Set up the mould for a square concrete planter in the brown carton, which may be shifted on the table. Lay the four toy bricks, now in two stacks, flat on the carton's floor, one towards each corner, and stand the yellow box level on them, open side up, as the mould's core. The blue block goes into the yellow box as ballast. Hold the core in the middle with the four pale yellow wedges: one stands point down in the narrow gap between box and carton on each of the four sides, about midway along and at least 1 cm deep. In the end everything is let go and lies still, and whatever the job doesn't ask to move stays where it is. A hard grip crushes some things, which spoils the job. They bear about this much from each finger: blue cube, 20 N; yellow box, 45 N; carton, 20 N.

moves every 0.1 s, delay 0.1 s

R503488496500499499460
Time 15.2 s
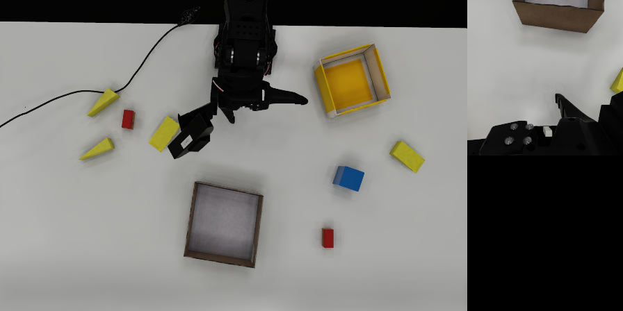C589 R504676264497590456400500507115

R504477494500498499460
R507474484500497498460
R509476477501496498460
R512482470502495498460
R513485465501496498471
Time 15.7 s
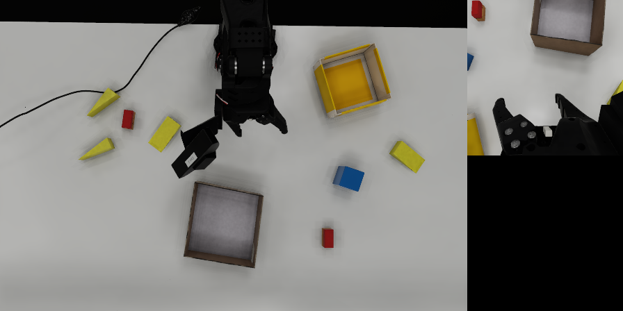C589 R508665257502589454400503501053

R516491463501496498487
R519494460501496498500
R523499459502495498500
R525502458501495498500
R528508461501495498500
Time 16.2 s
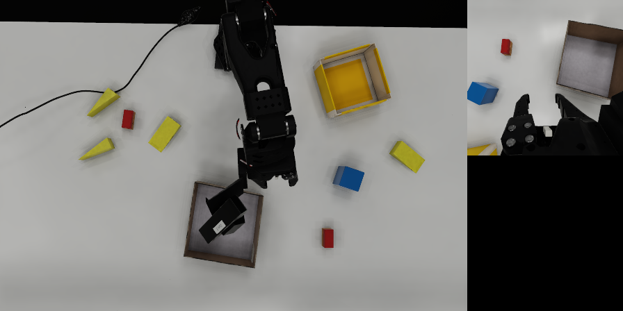C589 R518661237509589455401506492033

R530512462501495498500
R531519467501495499500
R530523471501495499500
R523522480501497499500
R516518487501498499500
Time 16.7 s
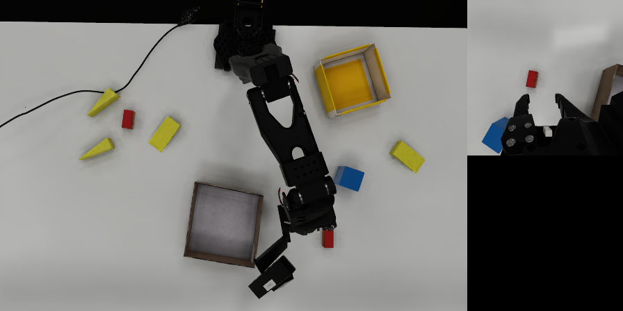C589 R534668220516588456402509482033

R505510494
R500506498
R497503499
R497503500
R497503500
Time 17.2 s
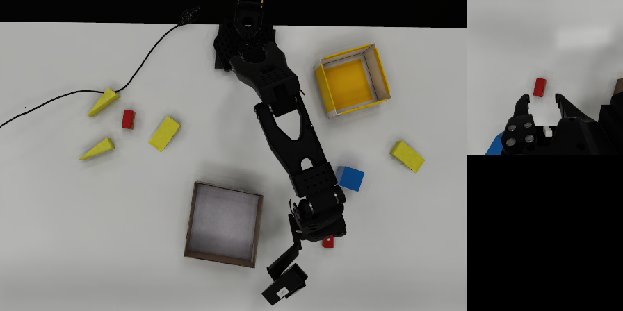C589 R537670217518588456403510480033

R497504500
R497503500
R498503500
hold
hold
hold
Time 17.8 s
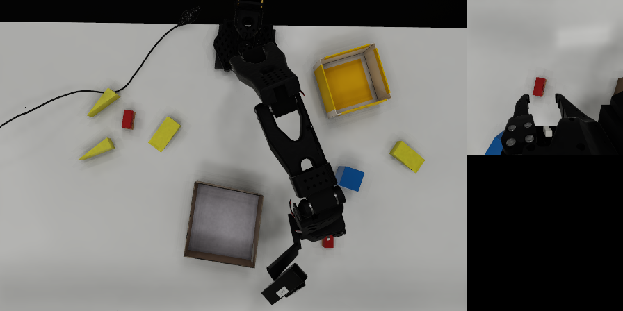C589 R537671217518589457402510480033

hold
R505509497
R511518494500499499500
R510520494500498500500
R510515494
R507510496500498500500
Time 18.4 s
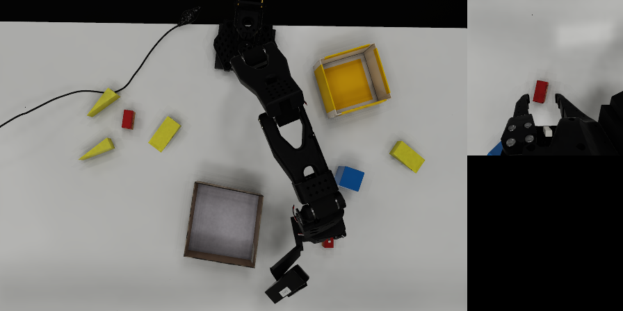C589 R539677216518589459402510480033

R505508499
R503502499
R502501500
hold
hold
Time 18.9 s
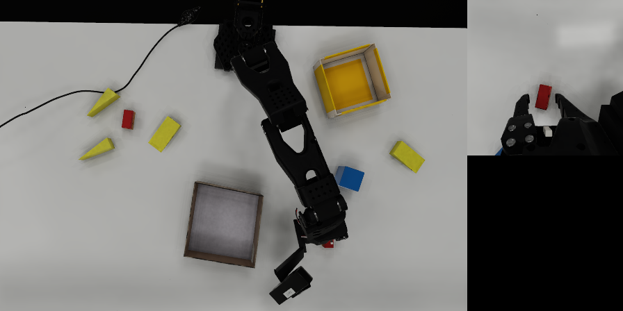C589 R541681214518589459403510479033

R502499500
R502499500
hold
hold
hold
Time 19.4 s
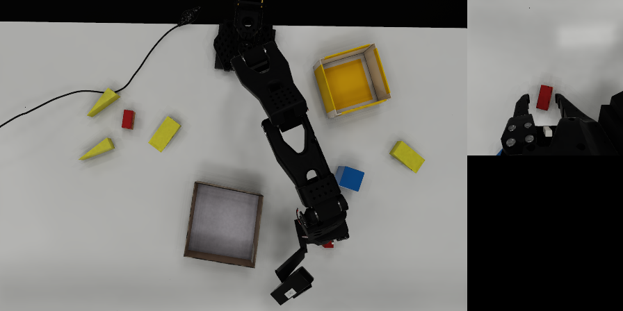C589 R541681214519589458403510479033

R499500500501500500476
R499500500500500500476
R499500500500500500484
R499501500500500500494
R499501501501500500494
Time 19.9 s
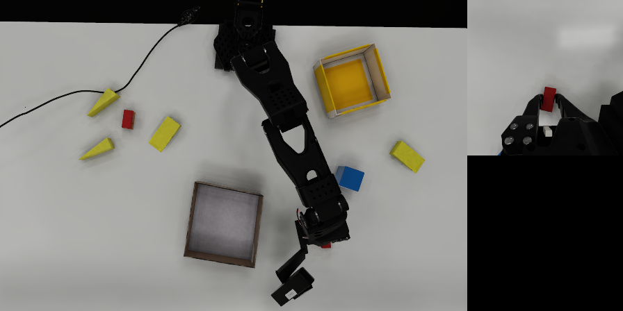C589 R541680214519588457403511479015

R499501501501500500494
hold
hold
R493486498499502500486
R487471495497504499490
R470462492496509499490
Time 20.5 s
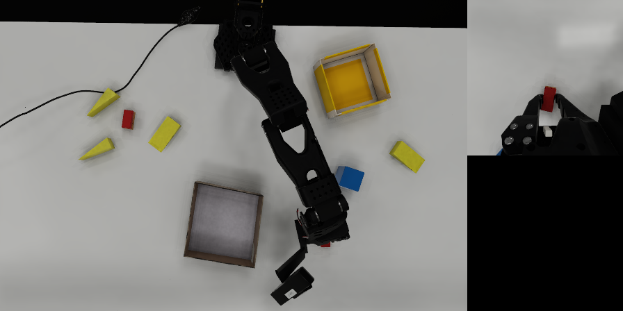C589 R541680214519589458403510479015

R454458489494513499490
R441463492495517500490
R439471498498517501490
R438483503502518502490
R439490506504518502490
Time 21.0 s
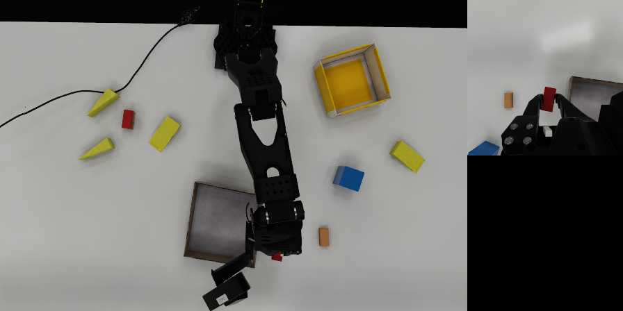C589 R516664212506588453400509504015

R459501503502512501490
R479510499500506501490
R493508499
R498501499
R499497498
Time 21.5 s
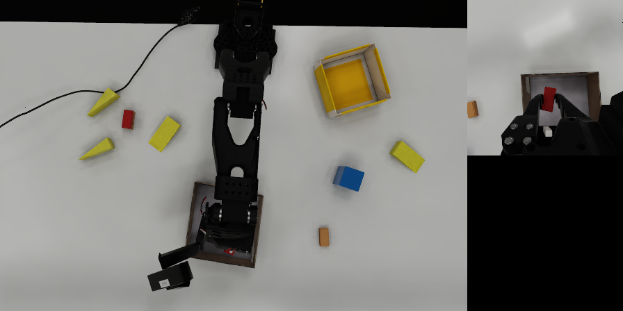C589 R501666214497591458402507520015

R499497499
R499497499
R499496498
R499497498
R500498499499500500488
R500499499499500500488
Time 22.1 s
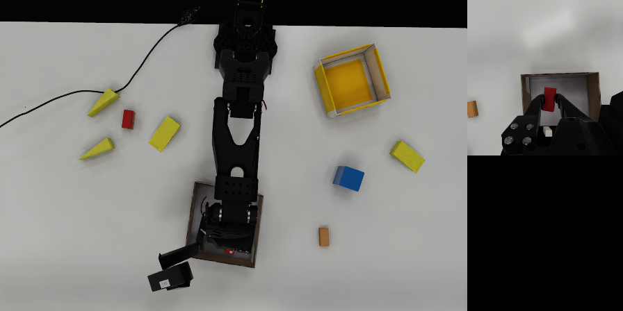C589 R501666214497591458402507520013

R500499500499500500488
hold
hold
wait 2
R504513499501496501490
R508525498501492503490
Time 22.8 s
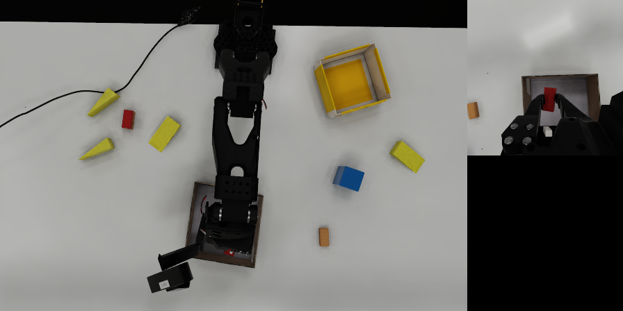C589 R501666213497589455402507519013

R508536498502493502490
R507543497504497500490
R505535498504498500490
R503526500504499500490
R502511500
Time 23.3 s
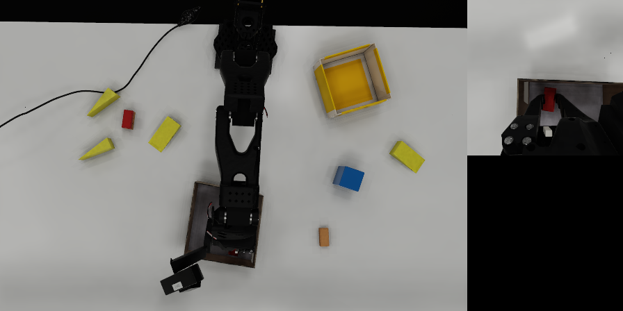C589 R502679210498589455401505513013

R502507501
R502503501
R501503501
R501503501
R501503500
R501503501
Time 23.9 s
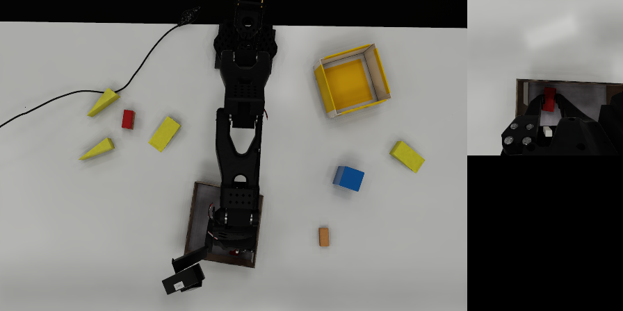C589 R503681210498589455401504513013

R501503501
hold
hold
R500500500500500500514
R499500500500500500506
R495489505500502500500
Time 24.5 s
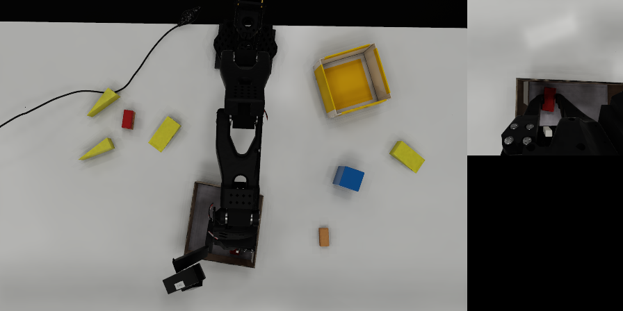C589 R503682210498590456401504512017

R491476509500504500500
R505457510498501499500
R521443508495498497500
R543466503495495495510
R562492497496490493510
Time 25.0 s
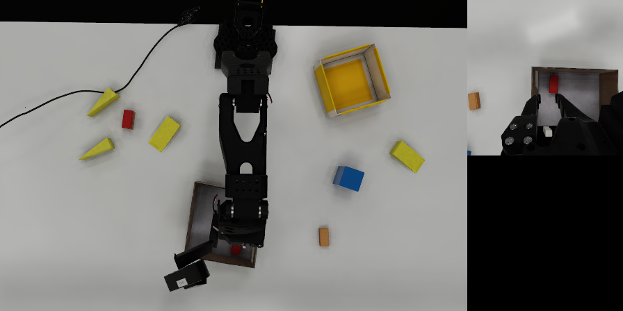C589 R505670215500591458401506513019

R553507500500491495508
R535512502502494497500
R515506501
R503499499
R499496498
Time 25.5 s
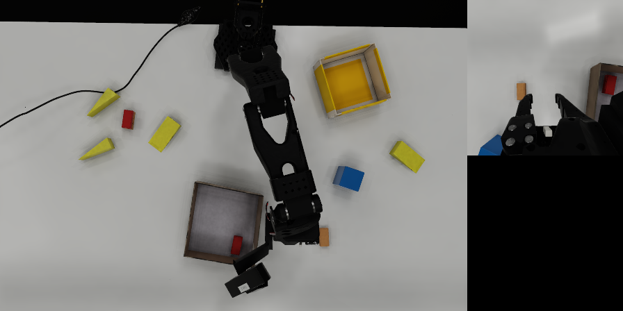C589 R527670215512590458401513500029

R499497498
R499497498
R499497499
hold
hold
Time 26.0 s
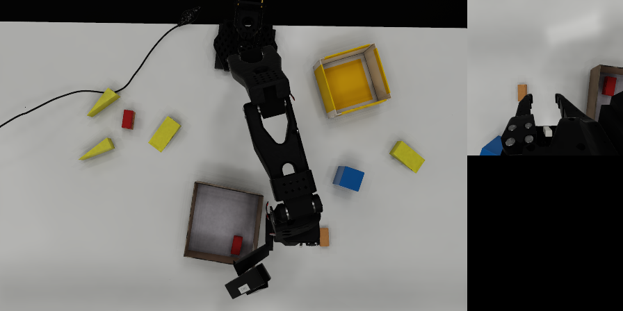C589 R527669215512589457401513500029

hold
R511509501502499499500
R522518503503497499500
R529525506505495499500
R529526508506495500500
R521521504503496500500
R513517501501497500500
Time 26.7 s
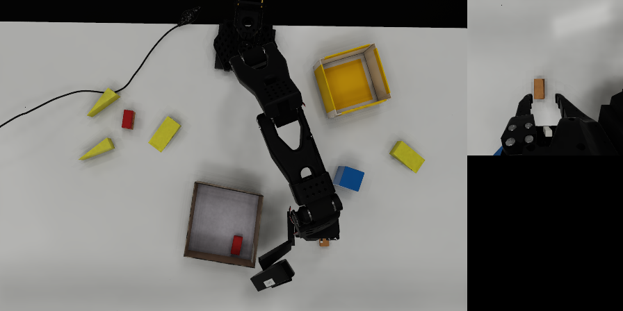C589 R537678216515592463401515497029

R506512499501499500500
R504509500502499501500
R503505501502499501480
R502502501501499500480
R501501501500499500486
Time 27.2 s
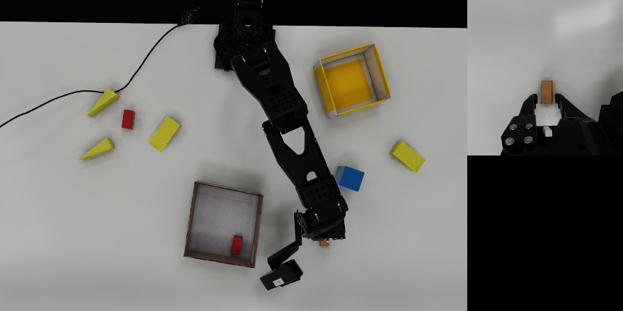C589 R540683216516592464401515495018

R500502501501500500495
R501501502501499501495
R501502502501499501495
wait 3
R494481500499503499487
R488460498497506498490
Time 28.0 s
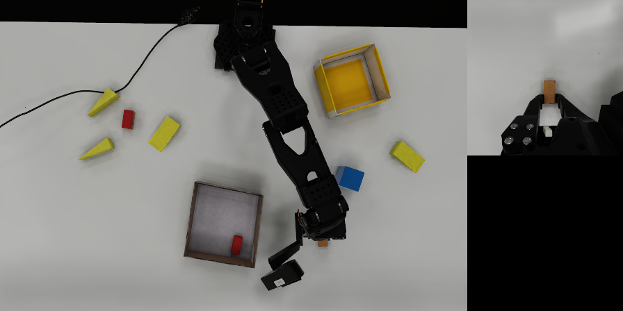C589 R541683216516592465401515495014

R469451495497518495490
R454450491497530493490
R437463491500540492490
R433475491500543491490
R429484496500546491490
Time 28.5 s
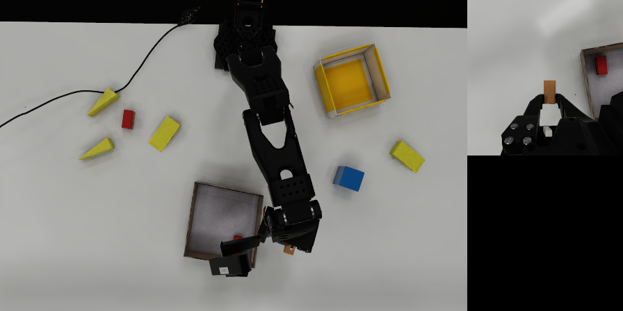C589 R521666215508592462410523537014

R428490500500547491490
R441512503504539493490
R454533503507530494490
R473541500507516497490
R485541498506506499490
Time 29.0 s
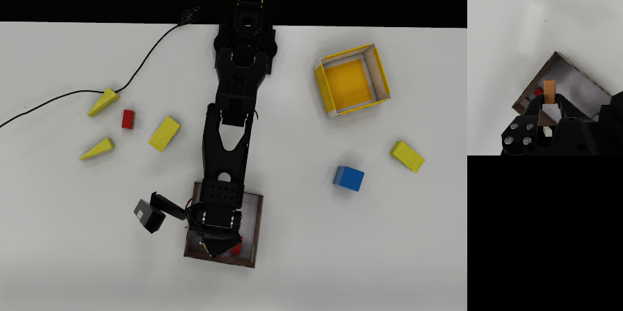C589 R493670215495594466455528585014

R492527496502503500490
R494516495
R495503495497502501490
R496500498
R496499499
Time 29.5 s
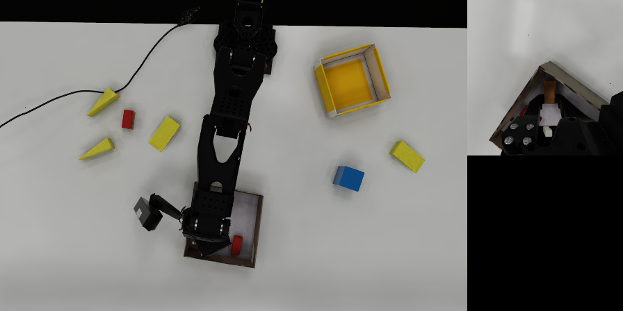C589 R490681213495595470458525587014

R497499500
R497499500
R497498499
R498500500
R498499500
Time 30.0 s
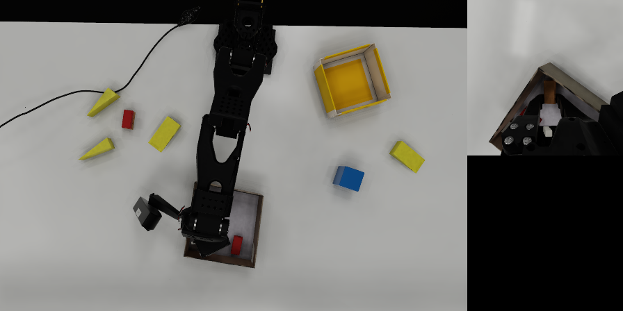C589 R490681213495595470459525588014

hold
hold
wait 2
R501500500500500500514
R501500500500499500506
R504490503
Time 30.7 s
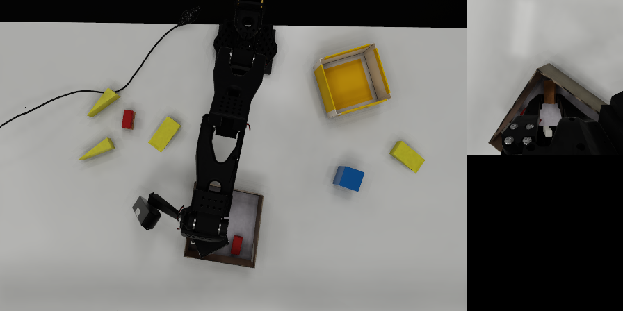C589 R490681213495595471459525588018

R507481506500498500500
R501461512499495502500
R494449519499493504500
R474465530504486506508
R456488542512482507508
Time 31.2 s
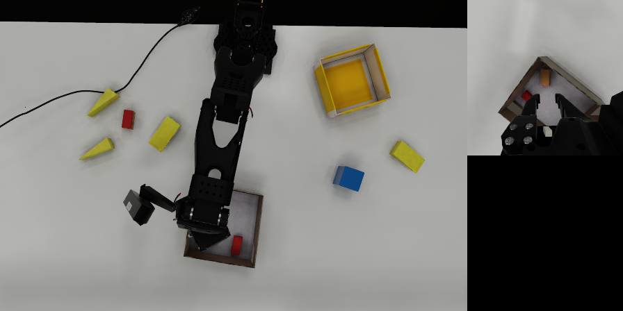C589 R488667220494595471450522584020

R455504549516481504506
R461507548514479501500
R472506538510483499500
R481504528506487499500
R492500513502493500500
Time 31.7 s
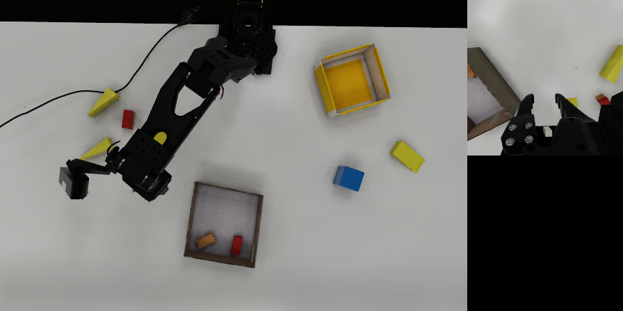C589 R468669241494599491424501565027

R498499504
R501498500
R501498499
R501498499
hold
hold
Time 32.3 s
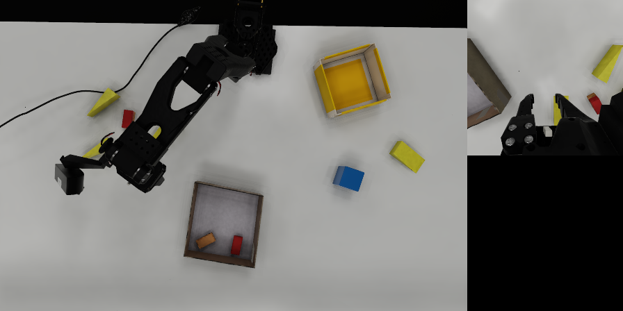C589 R467669244495600493422501563027

hold
hold
R488506514502489500500
R476513527503479500500
R472518541505475498500
R475519547505471497500
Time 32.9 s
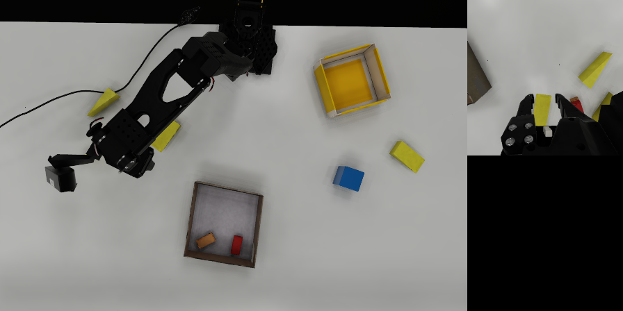C589 R462671249495600495412498548027

R484518539504478496500
R492516528503486497500
R501515511501491498500
R507515500501495498500
R506509498501498499481
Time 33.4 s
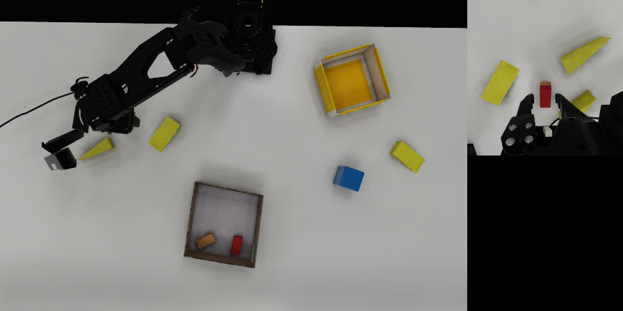C589 R455679265499600499401499513027

R502504502501500499481
R501502501501500499488
R500501500500500500494
R501501500500500499494
R500501500500500500494
R504487493499495501486
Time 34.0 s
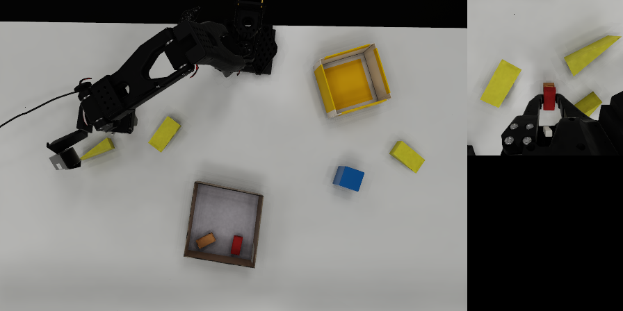C589 R456681265500600500401500512015

R507472485498491503490
R520465466494477508490
R531466452491467511490
R544472450491462509490
R548476454491462508490
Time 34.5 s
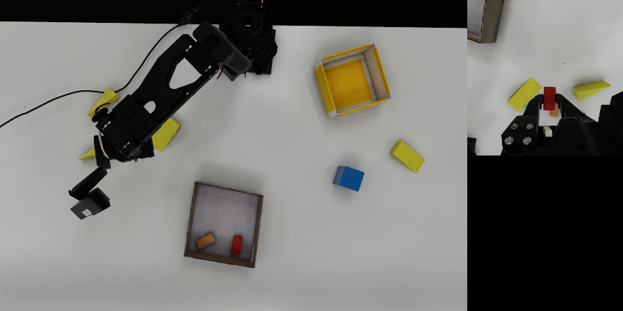C589 R463670253492599493402491484015

R554482456493461505490
R557488458495461504490
R560495464497462502490
R561504471500465501490
R545512482503475501490
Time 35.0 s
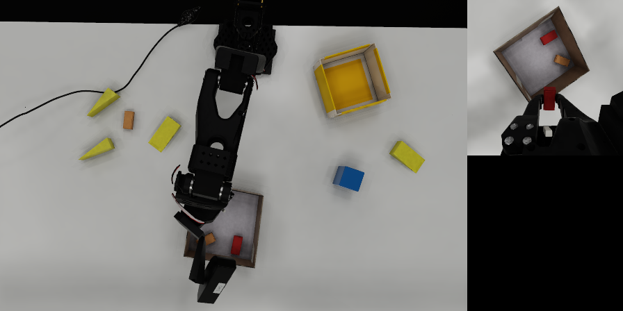C589 R494661229495596474440476423015

R529517490505485500490
R512512497505494500490
R504505499502498500490
hold
hold
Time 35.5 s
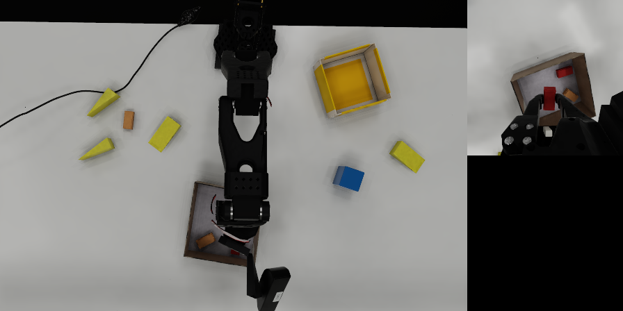C589 R504665225500597478456480412015

hold
R497516503507498500490
R493531505513496501490
R502537507516495500490
R513534507514494500490
R511523504509495500490
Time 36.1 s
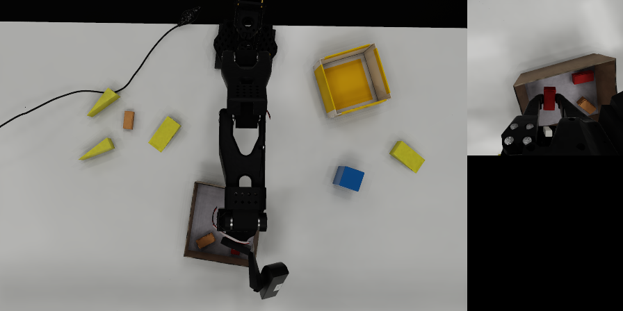C589 R504675227500600493462494408015

R508517503507497500490
R503508500
R502503501
hold
hold
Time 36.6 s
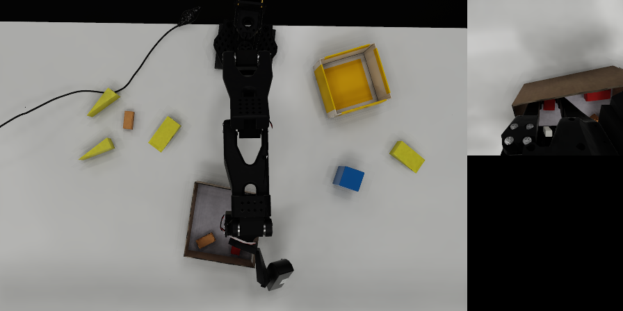C589 R507683228500600502465502406015

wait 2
R500500500500500500514
R499500499499500500506
R496491496495502500500
R493481493490504500500
R488463488481506500500
R484448483474507500500
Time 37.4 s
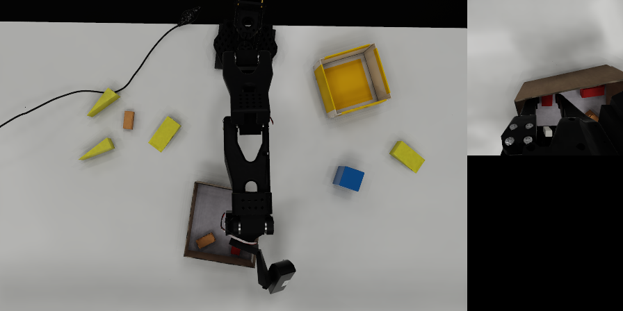C589 R507678227500600495465495406021

R465456496481518501507
R450471512492527500507
R439492522500533499505
R439507526504534497500
R446517532507533496500
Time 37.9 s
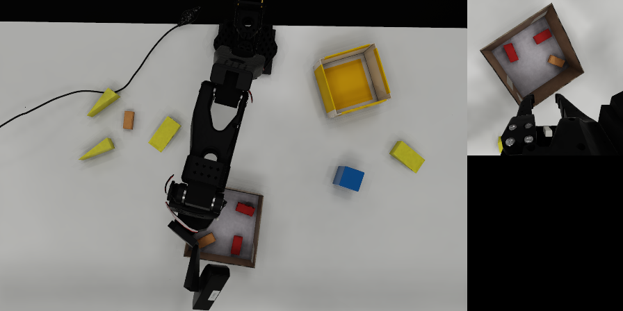C589 R485663229493597477433478429027

R450518534507532495500
R465515530506524495500
R477509523503518497500
R490507512502509498500
R497502504
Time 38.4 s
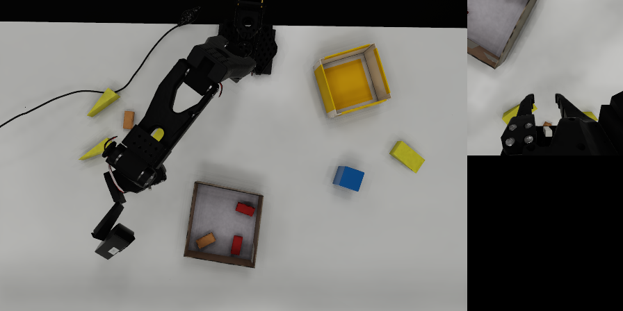C589 R467669242491599488409487461027

R498501501
R498501501
hold
hold
hold
hold
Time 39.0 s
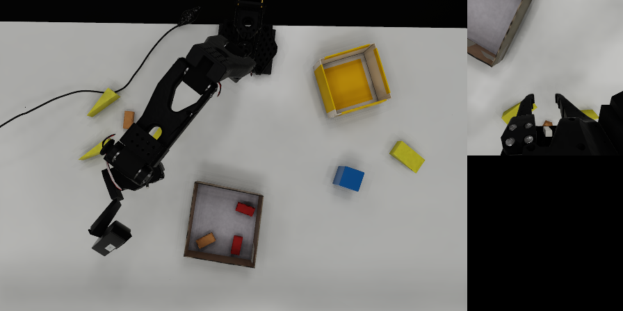C589 R466670243491599489408488463027

hold
hold
R490506515503510497500
R480512530505520495500
R475517543506528494500
R477520548506530492500
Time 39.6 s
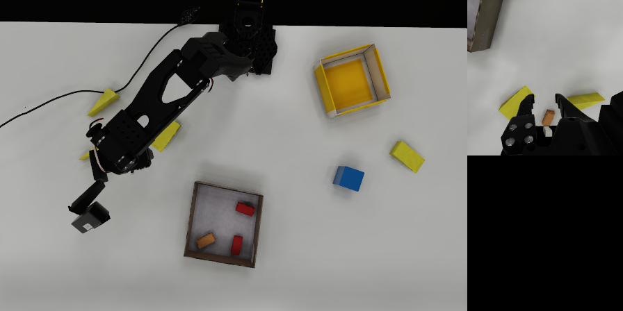C589 R460673251494600494402493481027

R487523538505523493500
R496524524503514495500
R504521509502504497500
R508517498501498498500
R505508497500497499482
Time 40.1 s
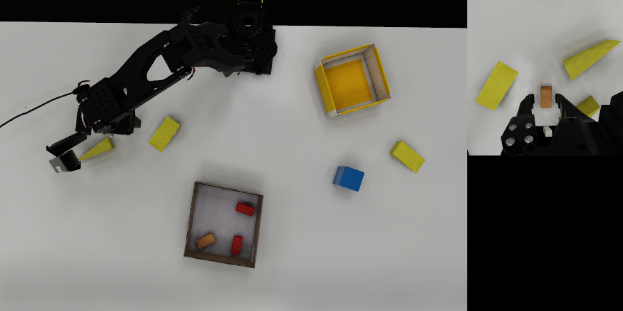C589 R455683265500600500400500510027

R502502501500499499482
R500500500500500500488
R500500499500500500495
R500500499500499500495
R501500500500499500495
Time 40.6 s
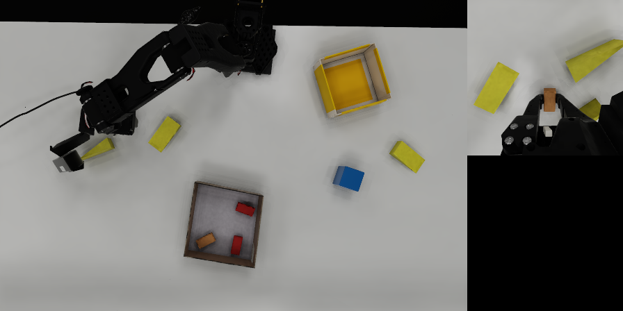C589 R455684265500600500400500510015

R503485491499495502486
R506470482498490504490
R520466463495478507490
R530468448492469510490
R543473445492465508490
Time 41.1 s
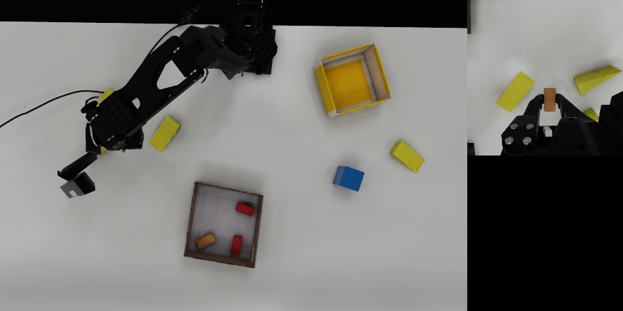C589 R459677258497600498400497496014

R546473449491466507490
R551476455491468505490
R556480459493467503490
R548506472502474499490
R537530482510481497490
